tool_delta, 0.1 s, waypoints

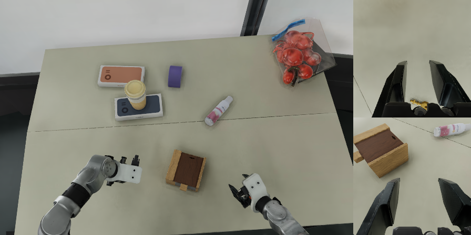R 172 938 225, -50 52 70, 81 0 58, 49. L -178 974 257, 27 96 11, -19 17 -97, 28. Camera 1058, -2 90 43, 100 2 0

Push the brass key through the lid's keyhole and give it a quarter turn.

R500500500500500500501 L476501499505500477500
